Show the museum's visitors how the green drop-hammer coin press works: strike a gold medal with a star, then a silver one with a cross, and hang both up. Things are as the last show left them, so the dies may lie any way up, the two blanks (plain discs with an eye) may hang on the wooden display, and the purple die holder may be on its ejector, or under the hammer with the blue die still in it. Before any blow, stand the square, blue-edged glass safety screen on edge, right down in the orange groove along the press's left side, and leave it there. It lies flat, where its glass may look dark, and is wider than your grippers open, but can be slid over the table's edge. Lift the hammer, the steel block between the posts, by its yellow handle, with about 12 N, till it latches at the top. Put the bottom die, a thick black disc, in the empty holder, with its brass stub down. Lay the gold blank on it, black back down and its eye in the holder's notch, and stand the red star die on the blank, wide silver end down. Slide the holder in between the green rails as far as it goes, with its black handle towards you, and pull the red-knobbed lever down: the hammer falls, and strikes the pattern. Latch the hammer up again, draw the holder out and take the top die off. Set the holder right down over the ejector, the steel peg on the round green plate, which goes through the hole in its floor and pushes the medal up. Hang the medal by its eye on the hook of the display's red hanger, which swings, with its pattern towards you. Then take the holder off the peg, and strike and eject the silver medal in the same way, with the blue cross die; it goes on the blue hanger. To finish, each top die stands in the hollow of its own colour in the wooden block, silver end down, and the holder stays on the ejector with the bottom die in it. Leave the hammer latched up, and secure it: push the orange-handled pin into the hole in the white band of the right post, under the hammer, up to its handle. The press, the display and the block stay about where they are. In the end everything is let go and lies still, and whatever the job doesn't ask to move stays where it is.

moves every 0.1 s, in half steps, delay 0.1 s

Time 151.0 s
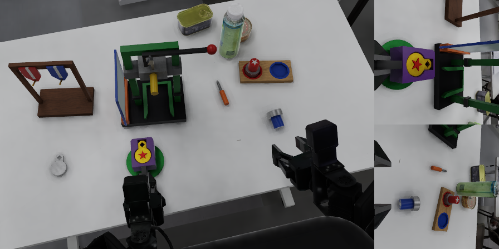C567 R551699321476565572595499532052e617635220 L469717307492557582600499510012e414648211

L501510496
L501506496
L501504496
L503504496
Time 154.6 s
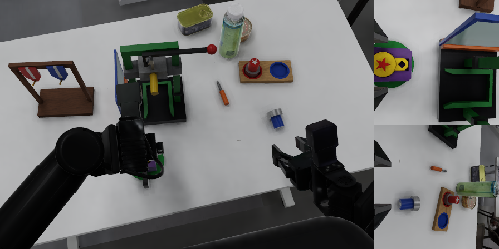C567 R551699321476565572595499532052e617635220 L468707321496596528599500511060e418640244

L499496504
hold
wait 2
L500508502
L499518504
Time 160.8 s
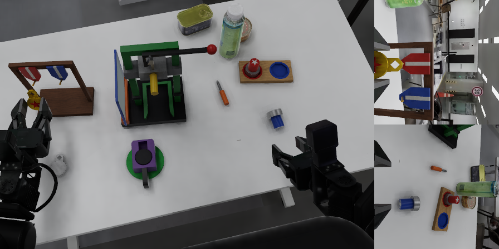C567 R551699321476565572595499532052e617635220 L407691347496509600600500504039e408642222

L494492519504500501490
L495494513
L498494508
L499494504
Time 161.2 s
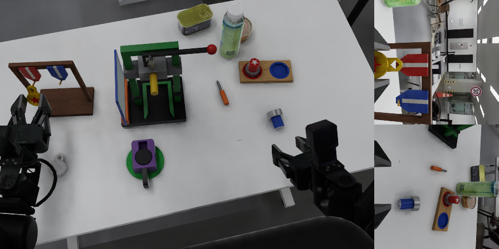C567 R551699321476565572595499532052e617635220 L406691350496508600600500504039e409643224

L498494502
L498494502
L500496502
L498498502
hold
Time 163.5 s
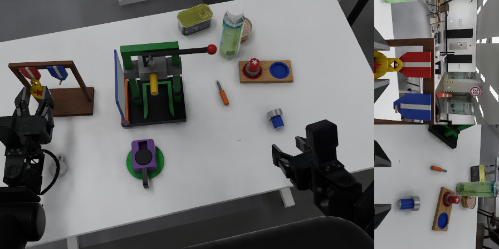C567 R551699321476565572595499532052e617635220 L406693356496507600600500504039e416644232

hold
L500500500500500500514
L500500500500500500512
L501500496500500500510
L499500494
L499504465
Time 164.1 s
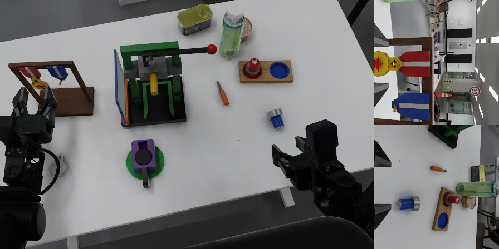C567 R551699321476565572595499532052e617635220 L407693356497507600600500503050e415644231

L498508438
L510488431
L522462435492500500500
L542440447486502499500
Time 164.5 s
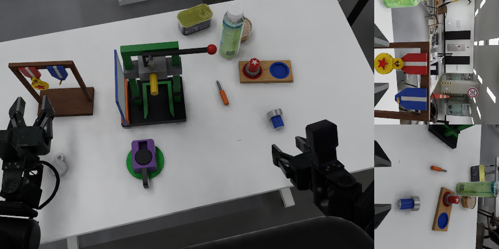C567 R551699321476565572595499532052e617635220 L408688347495506600600500505050e408642222

L553432452484502501500
L565458454484502501500
L567490455482502500500
L567508455482502498500
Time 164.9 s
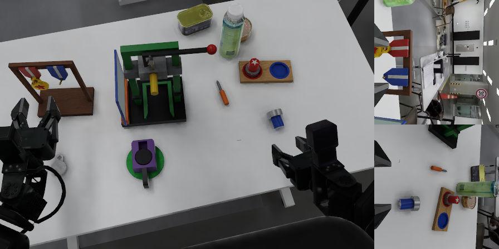C567 R551699321476565572595499532052e617635220 L418676339494515599600500506050e396633211

L564514456482500498495
L562524456482500500495
L566526457482502500500
L564528456482500500500e511512484
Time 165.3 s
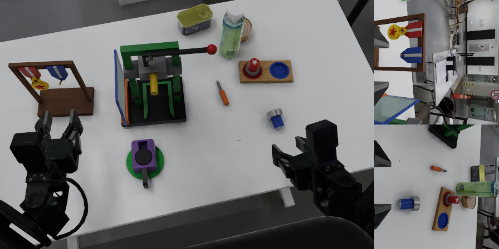C567 R551699321476565572595499532052e617635220 L430678331494526596600500506046e394631209

L566526457482500498500e515518485
L566526457482500496500
L564526458484500499494
L568528457482500498494
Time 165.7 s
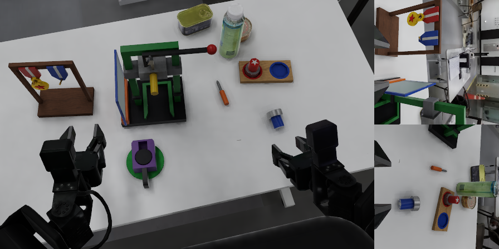C567 R551699321476565572595499532052e617635220 L442681324493536593600500507045e397634207

L571526455482500498500
L566532458484500499500
L561542460484500499500
L560548459484500499500
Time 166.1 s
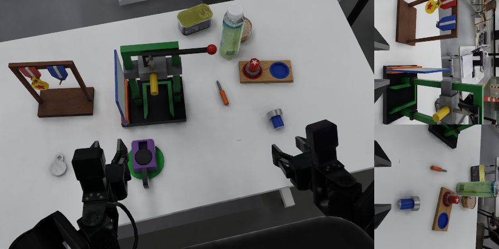C567 R551699321476565572595499532052e617635220 L455686317492546589600500509040e401638207

L552556464486500499500
L543566470488500500500
L537568471487500501500
L525546479492502500500
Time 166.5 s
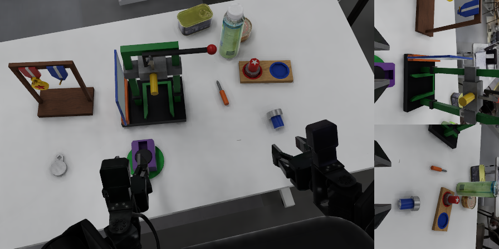C567 R551699321476565572595499532052e617635220 L464696311492552585600500510040e407643207

L518538483
L513540486496500501500
L515540485494500499500
L513530488
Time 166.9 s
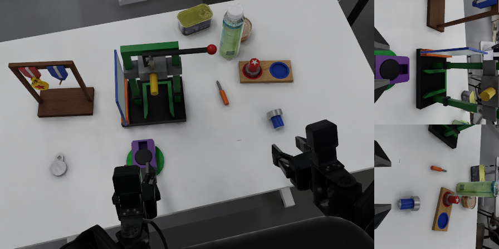C567 R551699321476565572595499532052e617635220 L467704309492555583600500509040e411646207

L508526489496500501500
L508524489
L508520489
L508520489
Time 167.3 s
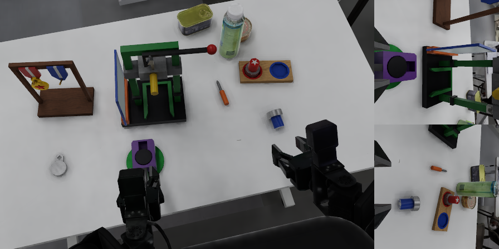C567 R551699321476565572595499532052e617635220 L468708309492556582600501509040e413647207

L508520489
L508520489496500499500
L506512491
L504508493
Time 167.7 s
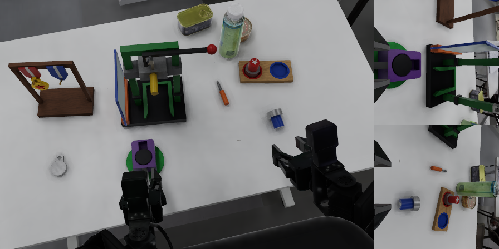C567 R551699321476565572595499532052e617635220 L469710308492556582600500509040e415648207

L501506494
L501506494
L501506494
L501506494
L501504494
L501504494
L501502496
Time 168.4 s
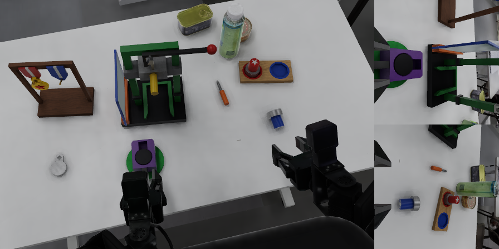C567 R551699321476565572595499532052e617635220 L470711308492557582600500510040e415648207

hold
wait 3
L500514500
L500526498
L500526498
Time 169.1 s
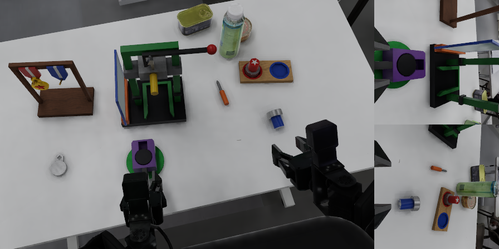C567 R551699321476565572595499532052e617635220 L469713307492558581600501509040e415648206

L502518500
L502512502
L504510503
L504510503
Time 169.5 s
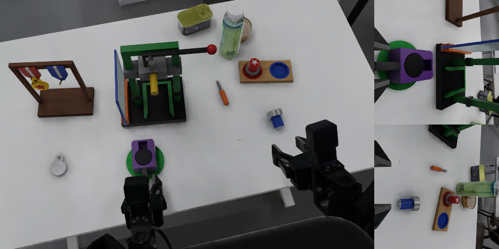C567 R551699321476565572595499532052e617635220 L469717307492558581600501509040e417649206

L502512502
L502506502
L502502502500498498487
L504498503500498498487
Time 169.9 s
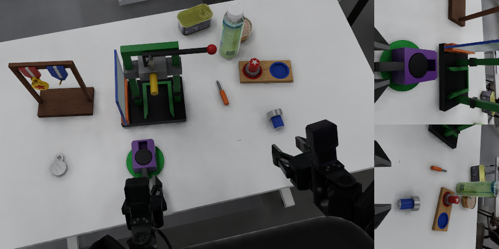C567 R551699321476565572595499532052e617635220 L469720306492558581600501509038e418650206

L502498502500498498464
L502496502502500500470
L501496504502500500483
L499496504502500498489
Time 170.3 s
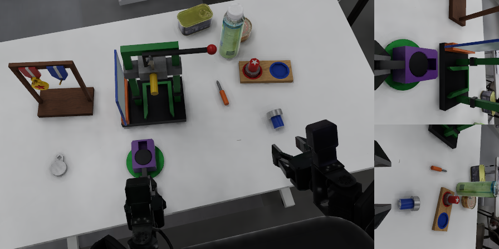C567 R551699321476565572595499532052e617635220 L469720306492558581600501509012e418650206

L500496502500500498489
L500498502500500500489
hold
hold
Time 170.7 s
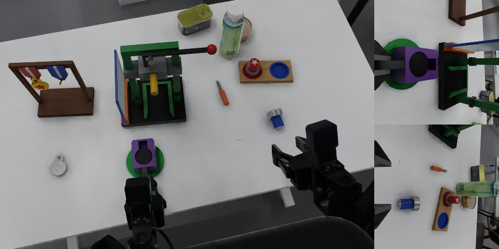C567 R551699321476565572595499532052e617635220 L470719307492558581600500509012e418650206

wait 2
L500492502
L499482504
L499476506
L499476506
L499474504
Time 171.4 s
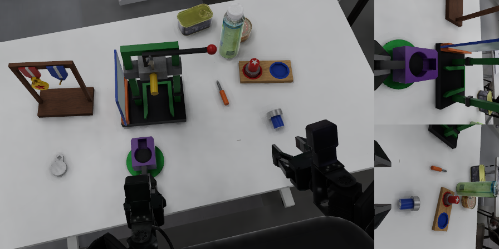C567 R551699321476565572595499532052e617635220 L470716307492558581600501509012e417649207

L500472502
L515474505
L534478511
L558494514
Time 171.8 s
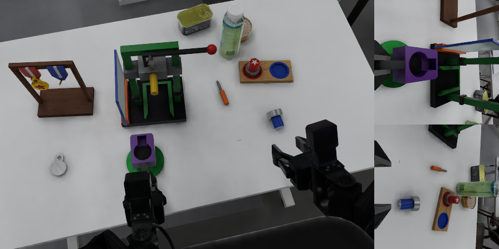C567 R551699321476565572595499532052e617635220 L471712307491558581600501510012e417649207

L572512515
L575524512
L547514508
L541510509
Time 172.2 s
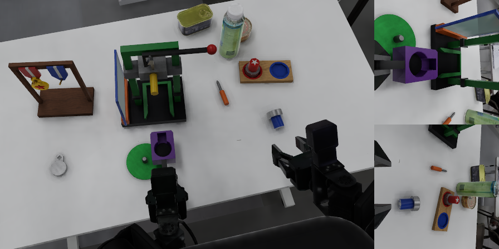C567 R551699321476565572595499532052e617635220 L483714310492558581600501509012e426653211

L539512510
L547510510
L539506510
L531504508
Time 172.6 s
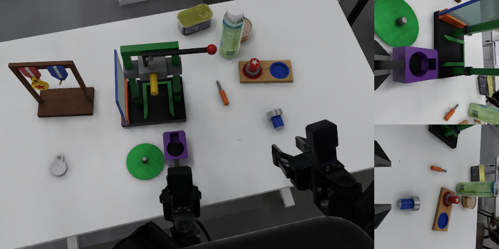C567 R551699321476565572595499532052e617635220 L490718311492558581600502509012e433655213

L525502505
L519500506
L513502505
L511506504
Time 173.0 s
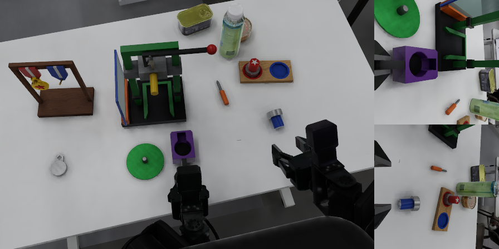C567 R551699321476565572595499532052e617635220 L494719312492558581600501509012e437656214

L514508503
L514508503
L511502504e499498514
L507498504e494498511
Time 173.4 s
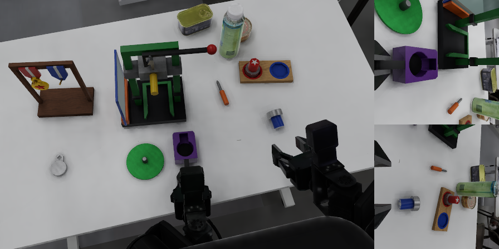C567 R551699321476565572595499532052e617635220 L495721312492558581600501510012e438656215

L503496505
hold
hold
hold
hold
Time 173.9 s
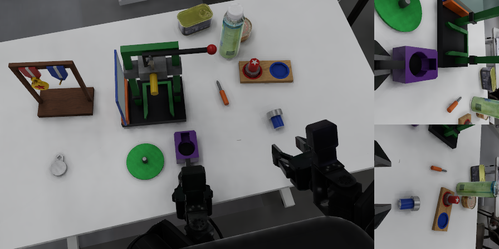C567 R551699321476565572595499532052e617635220 L496721312492558581600501509012e438656217

hold
hold
L500500500500502500526
L500500500500502500526
L500500500500500500521
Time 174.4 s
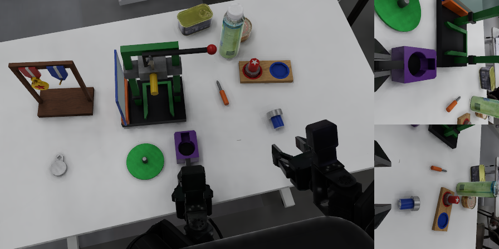C567 R551699321476565572595499532052e617635220 L496721313492558581600501509024e438656217

L500502498500500500506
hold
hold
hold
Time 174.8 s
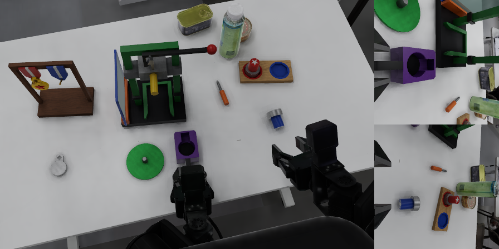C567 R551699321476565572595499532052e617635220 L496721313492557581600501509037e437656217

L502474488
L504446480
L479434481496508499500
L453436488494512501500
L426458503493512505500
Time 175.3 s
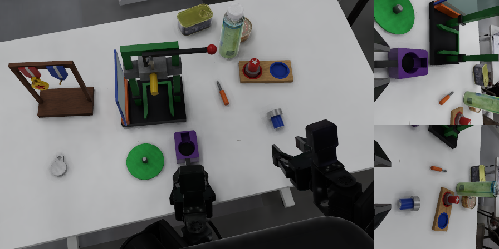C567 R551699321476565572595499532052e617635220 L495710309496559580600499506037e430654215

L422476510493514505500
L419486514493516505500
L419492514493516505508
L417496516493514507508
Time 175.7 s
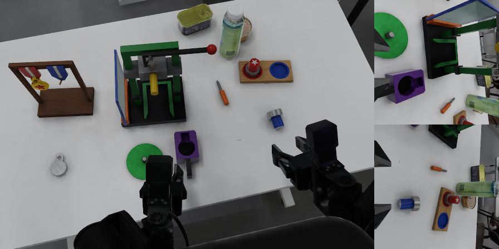C567 R551699321476565572595499532052e617635220 L481706310504564577600500495038e414647215

L416500513493514507506
L418500514493514505506
L416502513493514505505
L418500514493514505500
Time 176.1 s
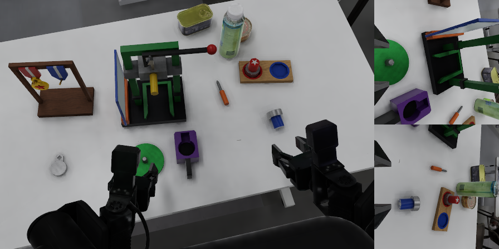C567 R551699321476565572595499532052e617635220 L466707312511569572599501484047e402639216

L416502513493514507506
L416502513493516507506
L416502511493514507500
L414502513493514507506e472464498
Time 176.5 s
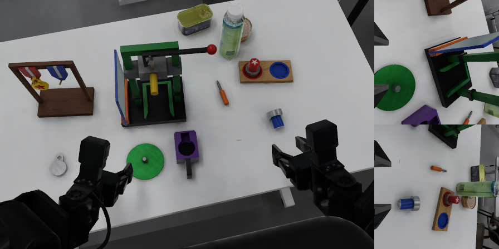C567 R551699321476565572595499532052e617635220 L452707314518573566596502472054e394630217

L416504511491514504505
L416502513491512504500
L416508511493514507500
L418510514493514505500
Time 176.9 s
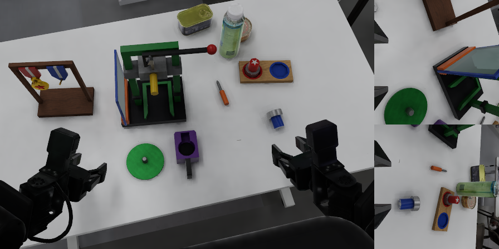C567 R551699321476565572595499532052e617635220 L437709315524577559592501461058e389624217

L425514509493512505500
L449506510495506505500
L462508508497504504505
L466512505496506501505
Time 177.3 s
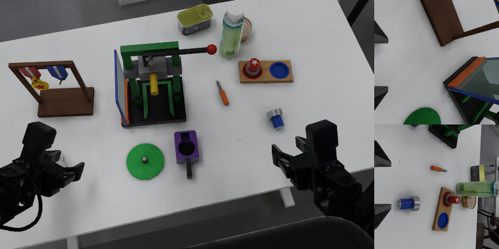C567 R551699321476565572595499532052e617635220 L425711317527580554589501454059e387620219

L467514503496506501500
L476508509
L482508507500504500500
L487506505
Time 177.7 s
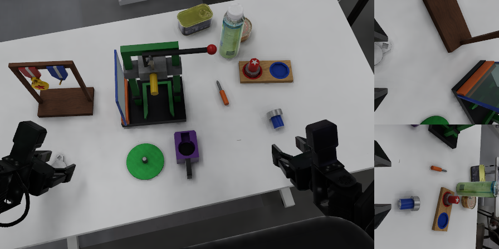C567 R551699321476565572595499532052e617635220 L419714317528581551587500451063e387620220

L487504505500502502500
L487504505498502502500
L487504503
L487506503500502500500
